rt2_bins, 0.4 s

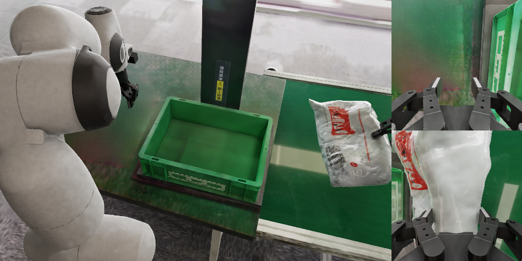R 639 -387 177, -5 51 -86, 21 -84 -51, 66. L 475 463 219, 0 -1 -100, 6 -100 0, 46. Camera -134 -19 939, 61 22 -76, 34 -94 0

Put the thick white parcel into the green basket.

0 120 157 174 106 127 99 172 128 128 128 128 128 128 116
